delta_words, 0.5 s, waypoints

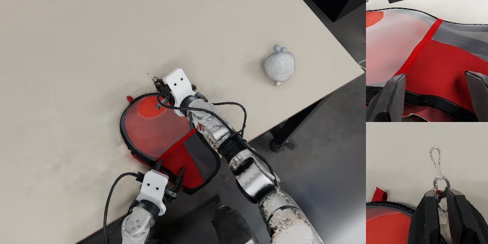R -62 802 391, -66 34 67, 73 7 68, 7. L -25 809 181, 40 36 84, 91 -4 -41, 50. Camera 844, 0 94 34, 100 0 0

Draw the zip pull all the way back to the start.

R left 71 down 2 near 30 tipaway 1 ccw 1 tipright 4 close 7 L down 14 near 7 tipnear 3 tipleft 1 open 1
